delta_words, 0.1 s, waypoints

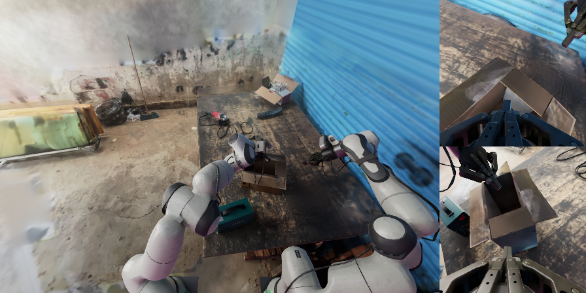R 500 832 662, -65 75 15, 46 23 86, 0. L 295 861 716, 69 71 16, 43 -22 -88, 0. Camera 1149, -1 72 70, 100 2 0

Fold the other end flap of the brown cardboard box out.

R right 0 tipaway 0 open 1 L right 17 down 54 tipaway 0
